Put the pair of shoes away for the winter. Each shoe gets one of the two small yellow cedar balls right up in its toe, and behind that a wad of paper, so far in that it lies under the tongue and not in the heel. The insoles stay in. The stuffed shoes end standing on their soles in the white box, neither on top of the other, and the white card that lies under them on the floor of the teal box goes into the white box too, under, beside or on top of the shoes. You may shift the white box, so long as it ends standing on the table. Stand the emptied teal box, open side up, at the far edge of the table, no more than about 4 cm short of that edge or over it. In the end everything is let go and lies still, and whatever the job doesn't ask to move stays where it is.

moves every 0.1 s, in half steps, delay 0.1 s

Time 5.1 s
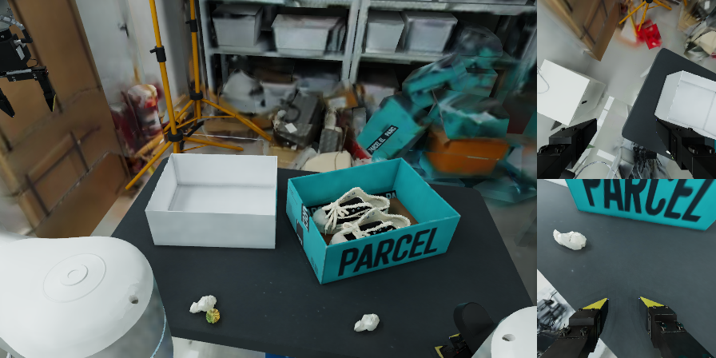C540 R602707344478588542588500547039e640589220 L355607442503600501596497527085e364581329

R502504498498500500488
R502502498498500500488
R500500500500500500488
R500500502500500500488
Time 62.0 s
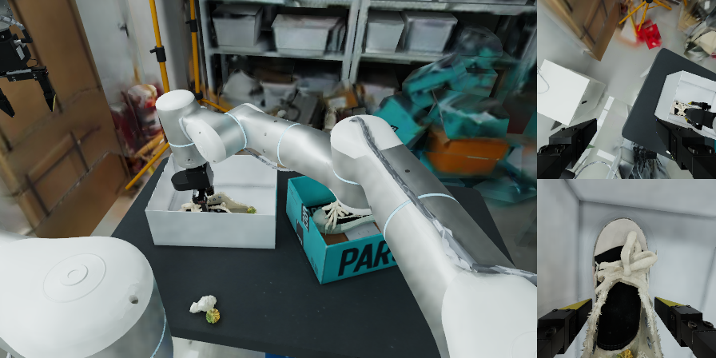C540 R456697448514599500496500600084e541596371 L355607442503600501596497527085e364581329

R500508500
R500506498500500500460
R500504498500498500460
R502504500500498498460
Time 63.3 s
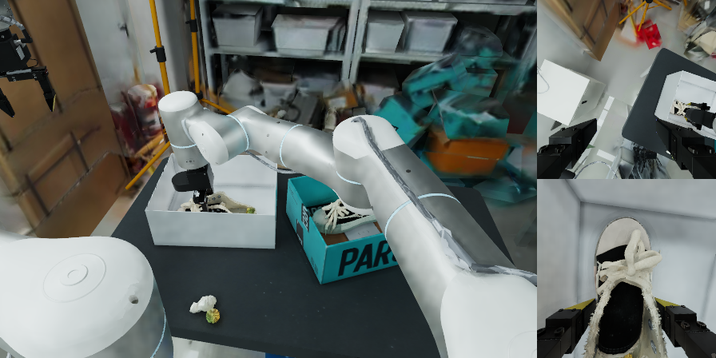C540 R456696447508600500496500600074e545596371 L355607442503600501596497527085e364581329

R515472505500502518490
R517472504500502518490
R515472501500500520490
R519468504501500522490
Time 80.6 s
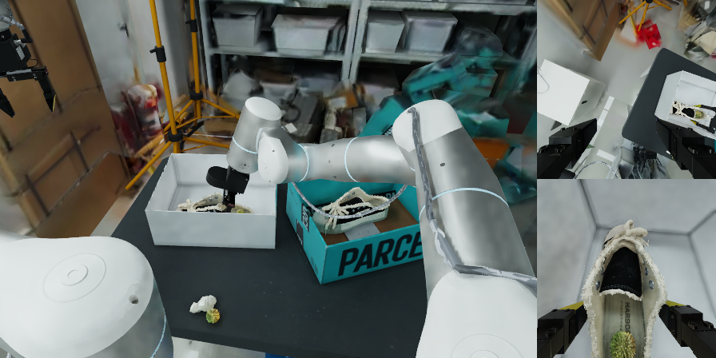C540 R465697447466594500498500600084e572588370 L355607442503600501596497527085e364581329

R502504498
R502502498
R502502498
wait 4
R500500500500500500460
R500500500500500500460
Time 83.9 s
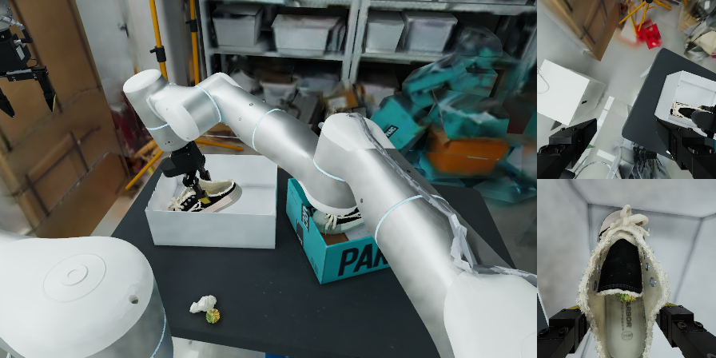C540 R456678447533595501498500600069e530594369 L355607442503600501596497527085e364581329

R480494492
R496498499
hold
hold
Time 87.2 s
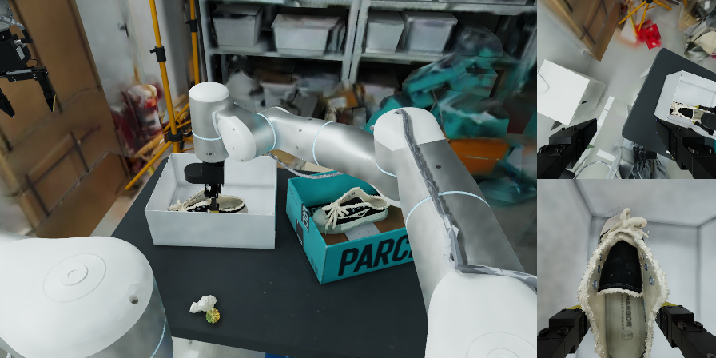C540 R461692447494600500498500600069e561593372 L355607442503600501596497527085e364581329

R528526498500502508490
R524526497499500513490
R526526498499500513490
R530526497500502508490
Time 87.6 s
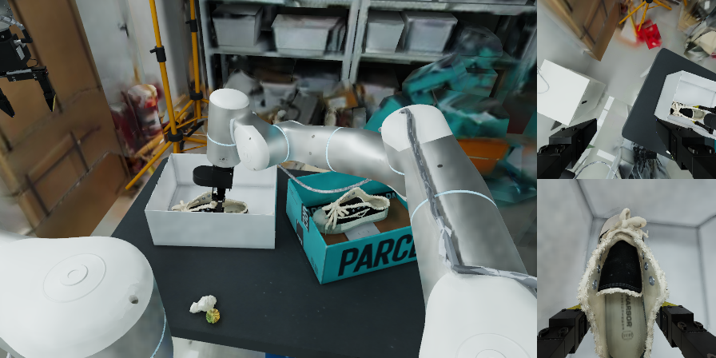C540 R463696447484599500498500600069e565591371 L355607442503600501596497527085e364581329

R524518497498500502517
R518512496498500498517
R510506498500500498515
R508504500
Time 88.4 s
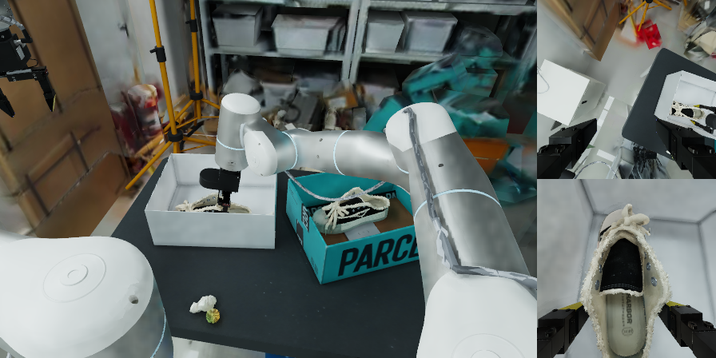C540 R466698447481598500498500600084e568590371 L355607442503600501596497527085e364581329

R515482501
R516472500
R515468503
R513468501
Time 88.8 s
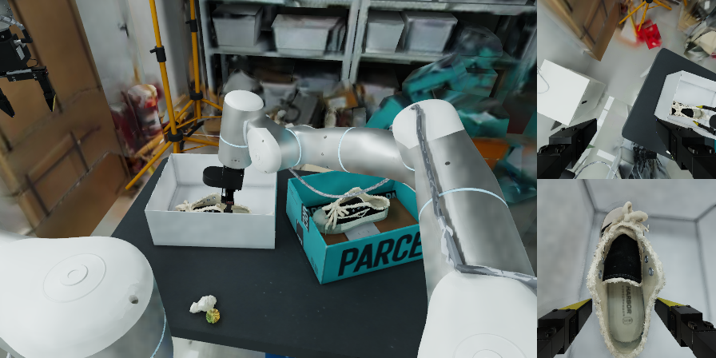C540 R469695447482598500498500600084e571588370 L355607442503600501596497527085e364581329

R510468500
R510468500
R508470500
R513472501499500496500
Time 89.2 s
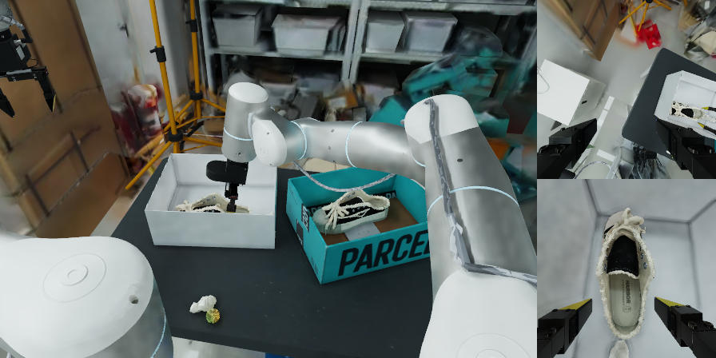C540 R472689447482598500498500600084e574586370 L355607442503600501596497527085e364581329

R516474500500500492500
R513468503502502491500
R513466505502500491500
R513466503500500492500
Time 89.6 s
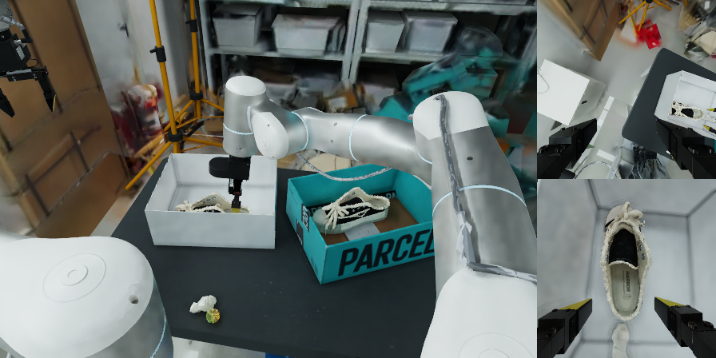C540 R477686446490599500498500600084e576584369 L355607442503600501596497527085e364581329

R513468503500500490500
R511470506502500491500
R510470506503500493500
R515470503500500492500
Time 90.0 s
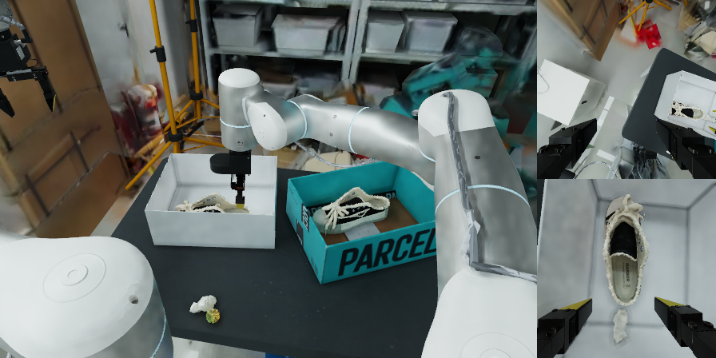C540 R481682447498600500498500600084e576584369 L355607442503600501596497527085e364581329

R507478503
R495486503
R497494503
R498496502
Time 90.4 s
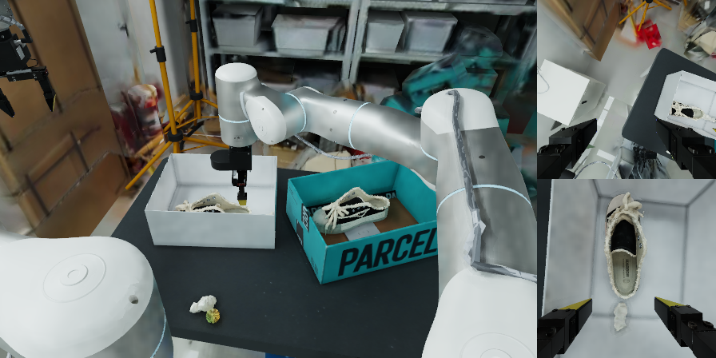C540 R482679447500600500498500600084e576583369 L355607442503600501596497527085e364581329

hold
hold
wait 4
R510508500501502494494
R518518498501502487494
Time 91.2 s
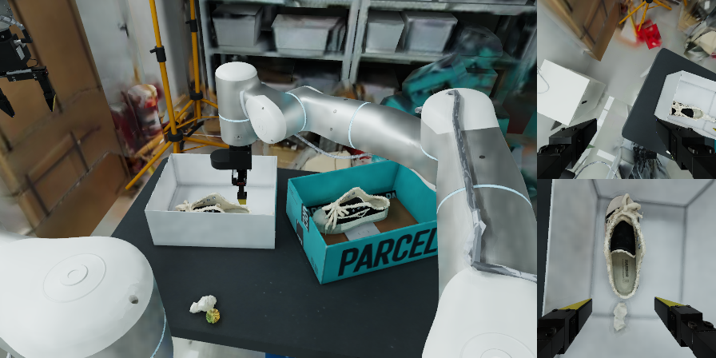C540 R483679447502600500499500600082e576583369 L355607442503600501596497527085e364581329

R518522496499502486490
R515522495499502486493
R514520497499502486500
R516520497499502486488
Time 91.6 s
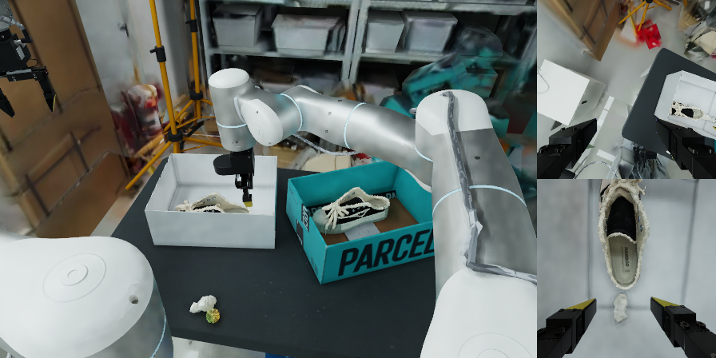C540 R488683447512599500501500600072e574585370 L355607442503600501596497527085e364581329

R514522497499502486494
R516522497499502486492
R516522497499502486500
R514522497501502485500
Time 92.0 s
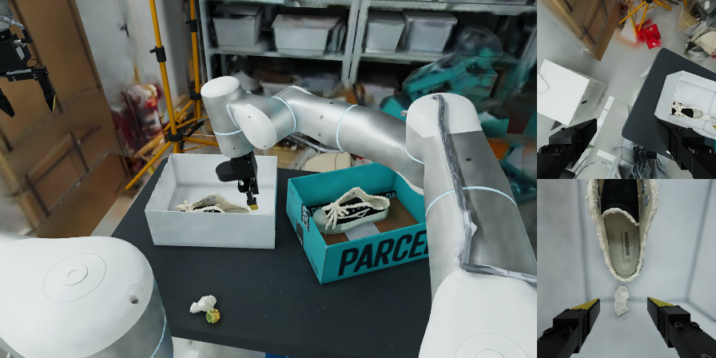C540 R492687447522598499502500600062e571586370 L355607442503600501596497527085e364581329

R512526497500500490500
R507528496
R512530497499500496500
R518532496499502494500
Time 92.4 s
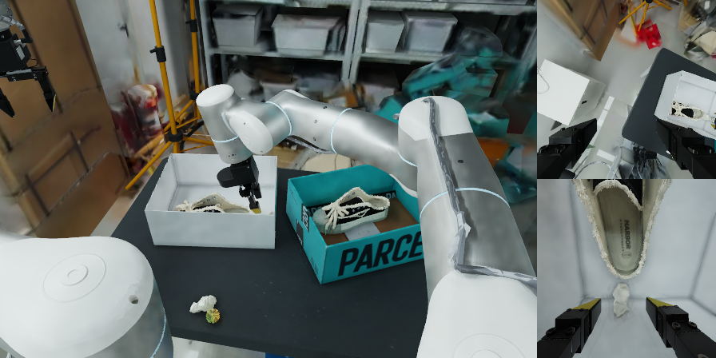C540 R494691447527596499503500600060e568588371 L355607442503600501596497527085e364581329

R511534495
R509536496
R511536495
R514536497
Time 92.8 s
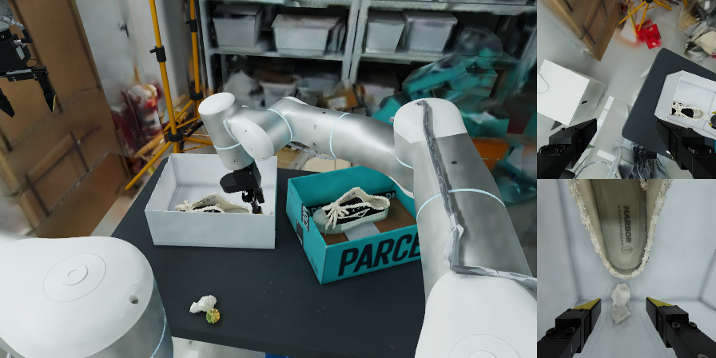C540 R496696447528596499504500600060e567589371 L355607442503600501596497527085e364581329

R514536497
R511536495
R511534495
R507524494500498498494
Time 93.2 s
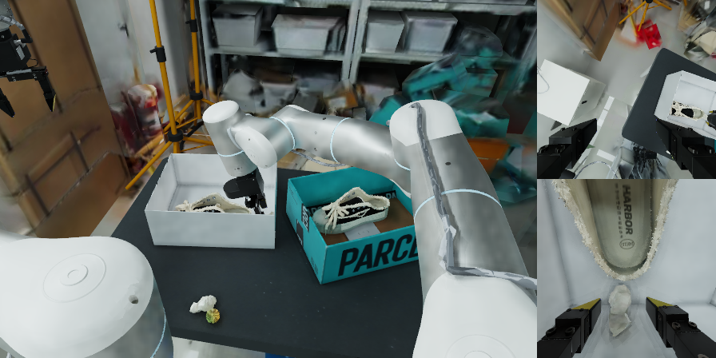C540 R498702447529596499504500600060e567589371 L355607442503600501596497527085e364581329

R503512495500498498494
R499506496500498500488
R499506496500498500488
R499506494500500500488
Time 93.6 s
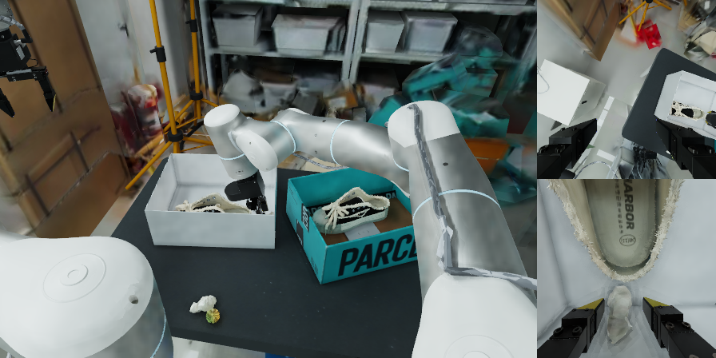C540 R499703447529596499503500600046e567590371 L355607442503600501596497527085e364581329

R501504496500500498488
R502502498498500500488
R498502498500500500488
R500502500500500500488
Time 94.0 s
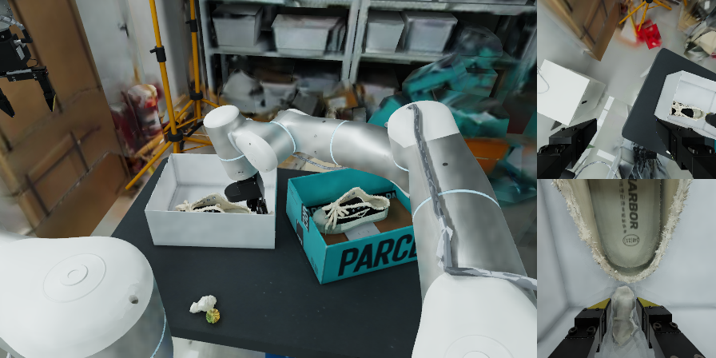C540 R499704446529596499504500600029e567590371 L355607442503600501596497527085e364581329

R502502500500500500488
R500500500500500500488
R500500500500500500488
R500500500500500500494
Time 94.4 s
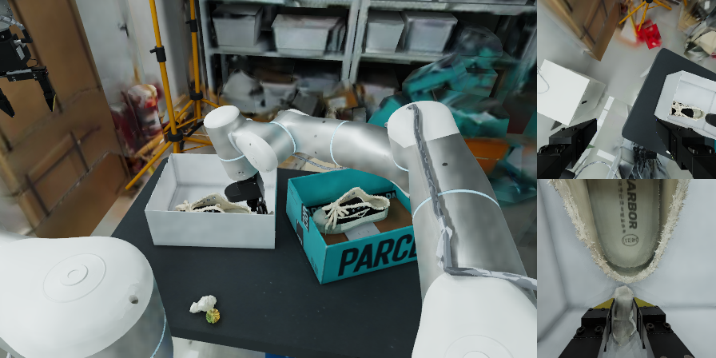C540 R499704446529596499503500600023e567590371 L355607442503600501596497527085e364581329

R500500500500500500494
R496488499500500500494
R492476500500500500504
R488468503
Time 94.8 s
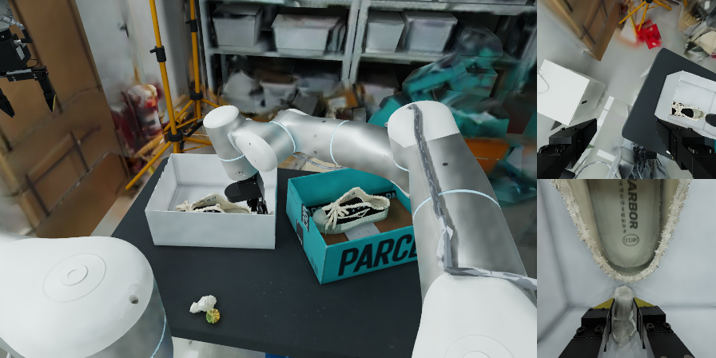C540 R499703446530595499503500600023e567590371 L355607442503600501596497527085e364581329

R487464505
R489464505
R486464503
R486464503
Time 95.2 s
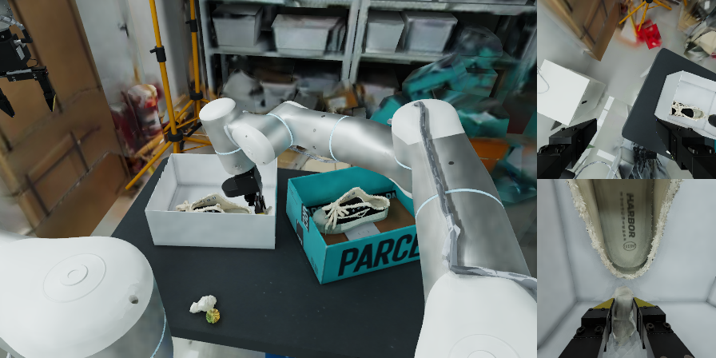C540 R497697446530595499503500600023e567589371 L355607442503600501596497527085e364581329

R486468503
R484470503501500506500
R480470504500498508500
R480472504500498508500
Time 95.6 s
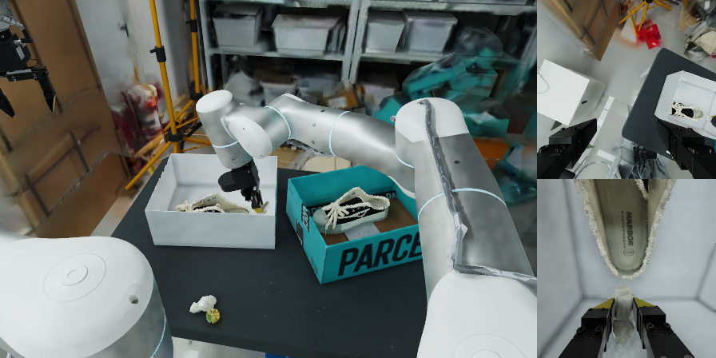C540 R495693446528596499503500600023e568588371 L355607442503600501596497527085e364581329

R475476506500498518500
R470482504500496529500
R485490505500498527500
R497500503501498522500
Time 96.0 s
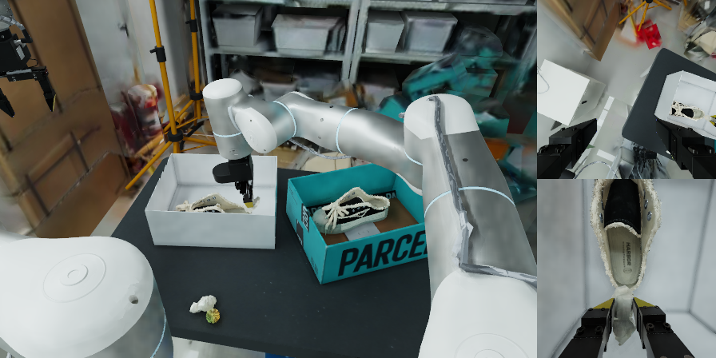C540 R487688447510599499500501600023e572586370 L355607442503600501596497527085e364581329

R496502501501498514500
R498502498499498513500
R486500501500498516500
R490500502500498516500
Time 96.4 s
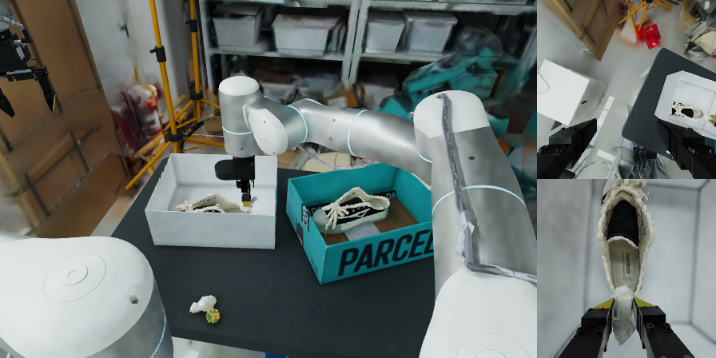C540 R484688447499600499498501600023e575584369 L355607442503600501596497527085e364581329

R500502500500498508500
R500502500500500508500
R490498500501498512500
R494498501500498510500
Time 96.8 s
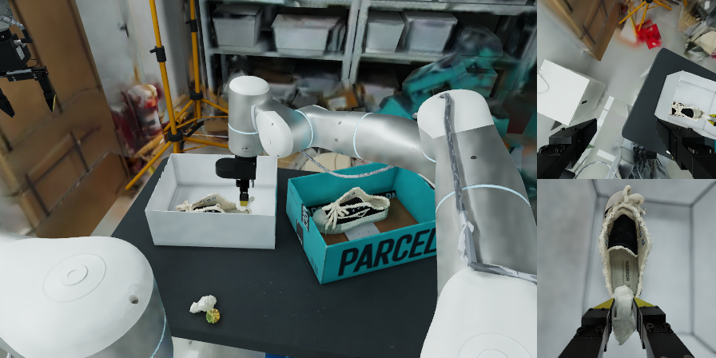C540 R481687447489599499496500600023e578584369 L355607442503600501596497527085e364581329

R496500501498500509500
R494500501498500511500
R497500503500500508500
R500502500501498506500
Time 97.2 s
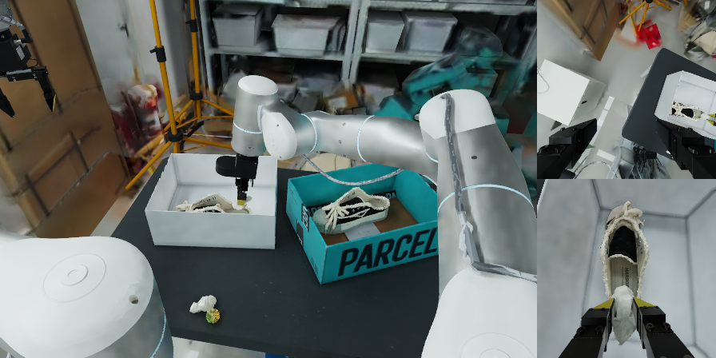C540 R479687447483599498496501600023e579583368 L355607442503600501596497527085e364581329

R496498499500498508500
R496498499499500506500
R500500502501500504500
R496498501499500506500
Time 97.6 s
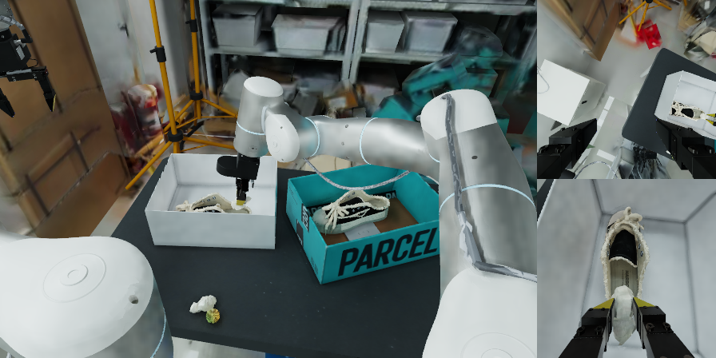C540 R478687447479598498495501600023e579583368 L355607442503600501596497527085e364581329

R496498501499500506500
R498500502501500506500
R498498500
R498500500499500504500
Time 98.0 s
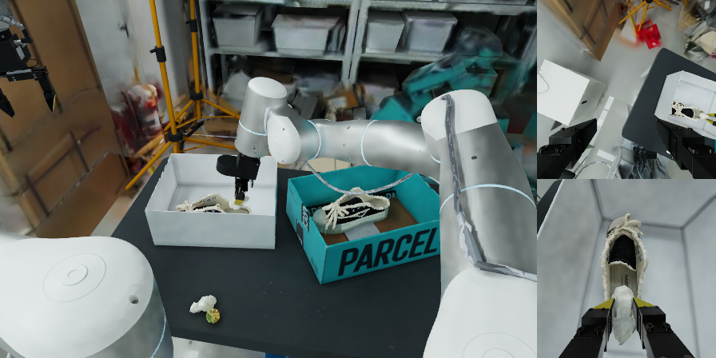C540 R477687448475597498494500600023e580583368 L355607442503600501596497527085e364581329

R496498501499498506500
R497498503499500506500
R498500500499500506500
R496500501499500506500
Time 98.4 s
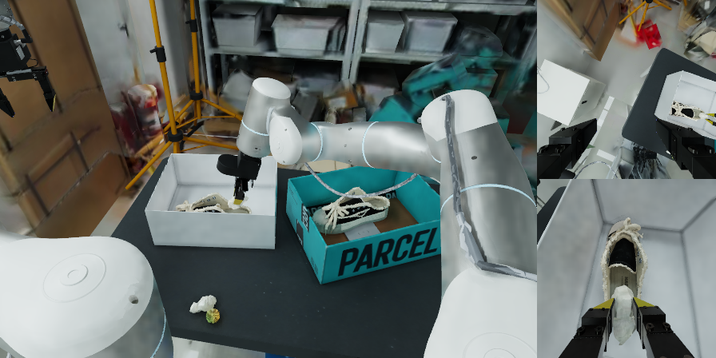C540 R476687448471596498493500600022e580583368 L355607442503600501596497527085e364581329

hold
hold
hold
hold
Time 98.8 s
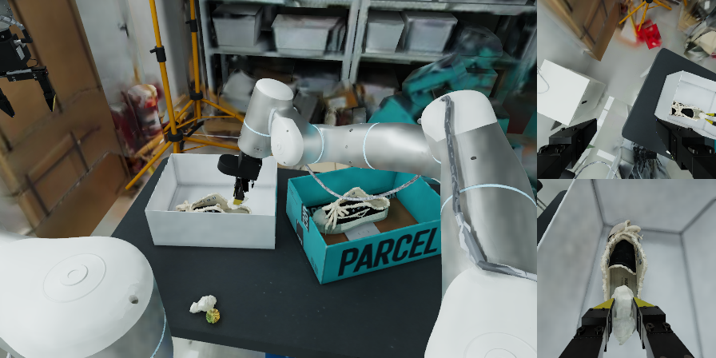C540 R475687448469595497493501600022e580583368 L355607442503600501596497527085e364581329

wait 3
R496510499501500504500
R489520498500500508500
R490534492498500509500
R490540490498500509500
R492540490498500509500
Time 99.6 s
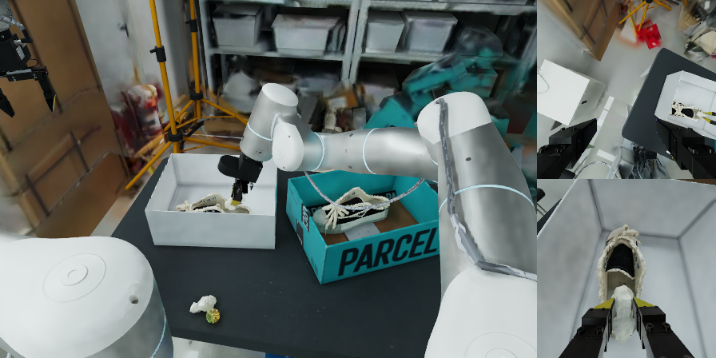C540 R473690448462592498494500600022e580584368 L355607442503600501596497527085e364581329

R492540490498500509500
R494532491499500506500
R490528490499500504500
R480522492499500504500
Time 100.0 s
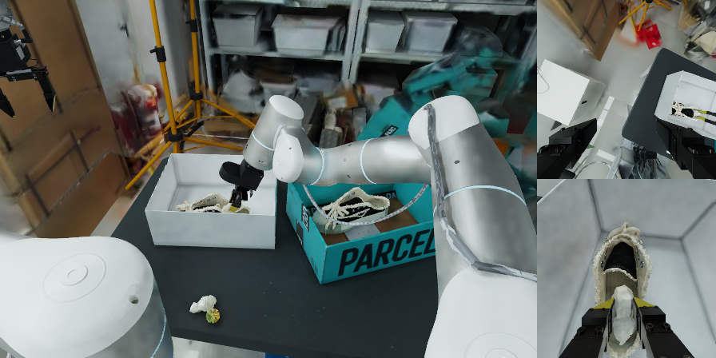C540 R471695448456590498495499600022e578586369 L355607442503600501596497527085e364581329

R474518491499500504500
R470516492499500504500
R472512496
R485508497498500500520
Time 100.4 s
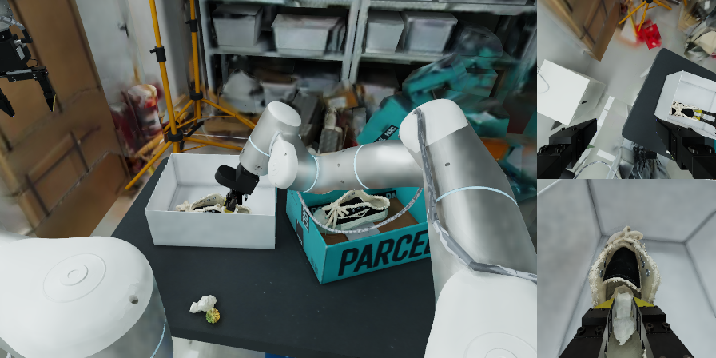C540 R465697447453588498495500600022e575587369 L355607442503600501596497527085e364581329

R494504501500500500520
R501500504500500500513
hold
hold
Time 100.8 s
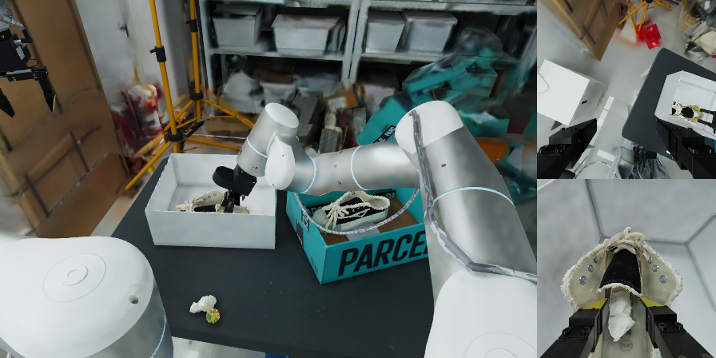C540 R465698447453588498495500600041e574588370 L355607442503600501596497527085e364581329

hold
hold
R512500499499500496500
R523496501501500494500
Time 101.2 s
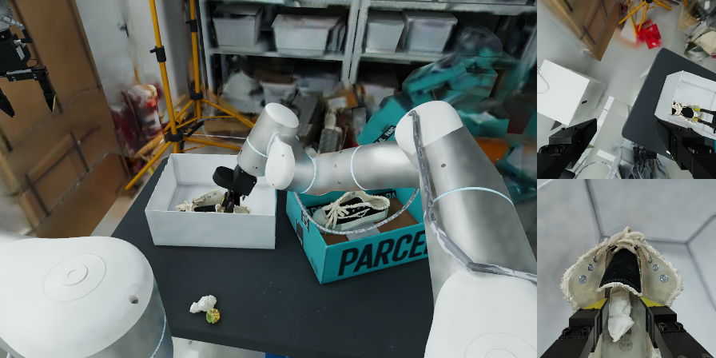C540 R465698447454589497495500600041e574588370 L355607442503600501596497527085e364581329

R532492505502500491500
R534488507502500491500
R532488505500500492500
R532486505500500492500
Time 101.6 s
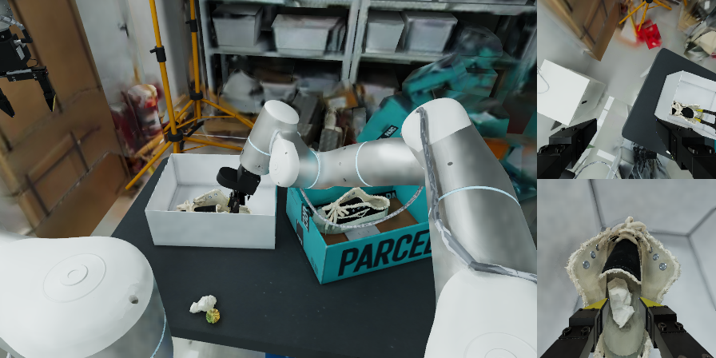C540 R471698446460592497494501600040e577586369 L355607442503600501596497527085e364581329

R530486508503500493500
R529484510503502493500
R524488505
R515488505501500496500
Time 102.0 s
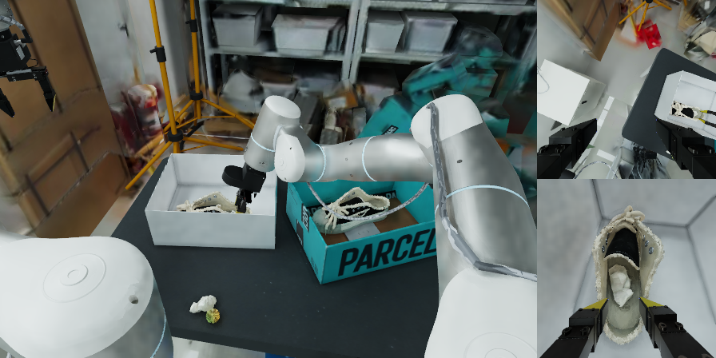C540 R477696447465594498495500600041e579585368 L355607442503600501596497527085e364581329

R511494502502500498494
R501492504500500500494
R502496502500500500488
R501496504500500502488
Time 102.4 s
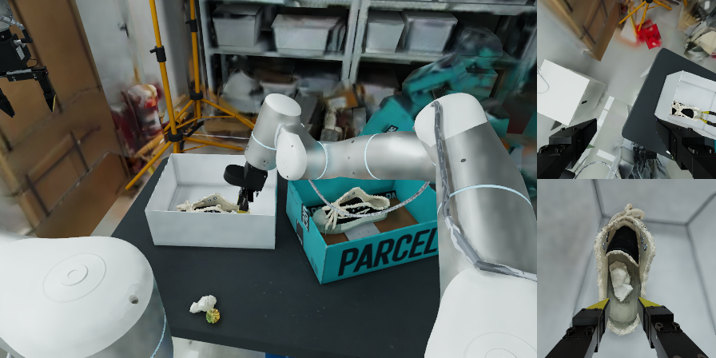C540 R478696447466594498494501600034e580584368 L355607442503600501596497527085e364581329

R500496502500500502488
R502498502500500500488
R502500500500500500488
R500498502500500500490
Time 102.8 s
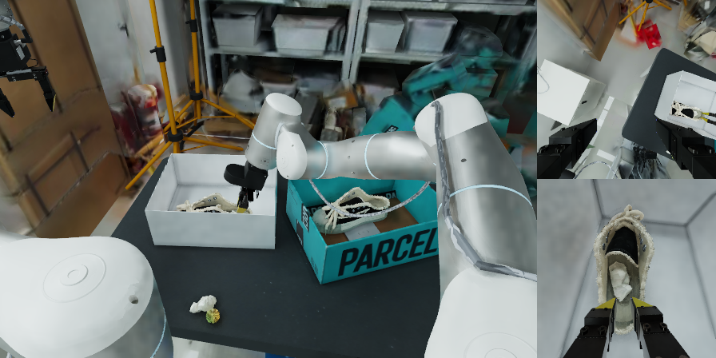C540 R478695447466594498494500600016e580584368 L355607442503600501596497527084e364581329

R500498502500500500493
R500498500500500500495
hold
hold
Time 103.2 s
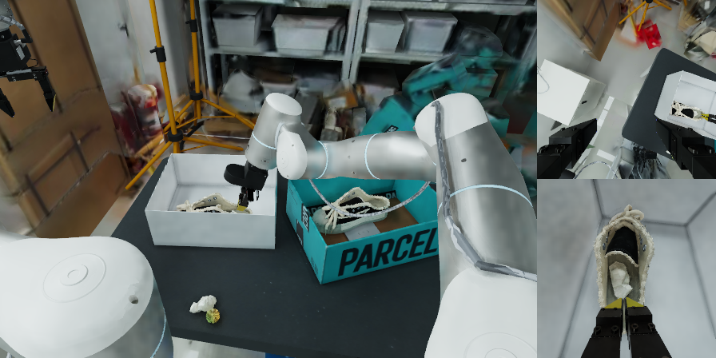C540 R478695447466594498494500600001e580584368 L355607442503600501596497527084e364581329

hold
hold
R500512500502500498500
R500524500
R500534498499500494500
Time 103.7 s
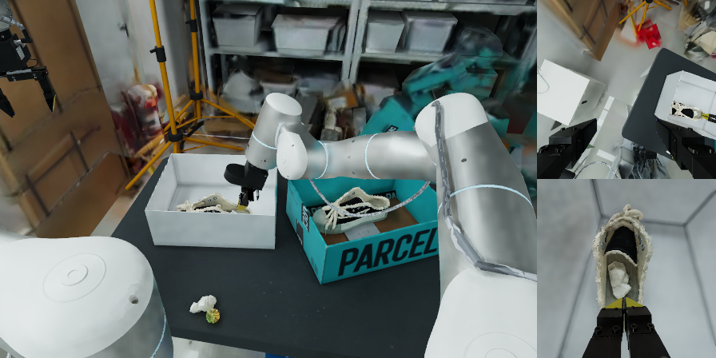C540 R478696448466594499495500600000e580584368 L355607442503600501596497527084e364581329

R493534495
R483528498
R475518497500500502500
R472512496
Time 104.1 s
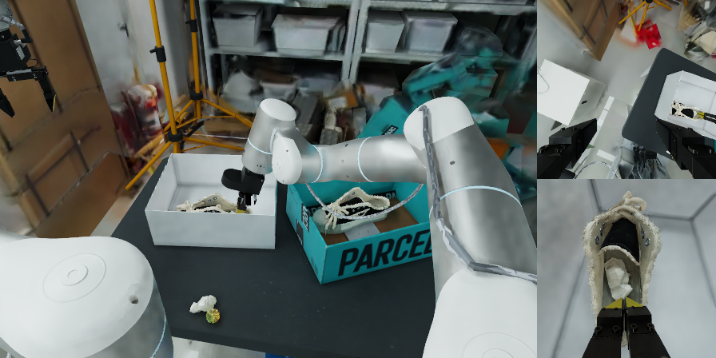C540 R476700448468595498495500600000e576586369 L355607442503600501596497527084e364581329

R472508494498500502500
R469506497499500504500
R465504498
R466504495501498504500
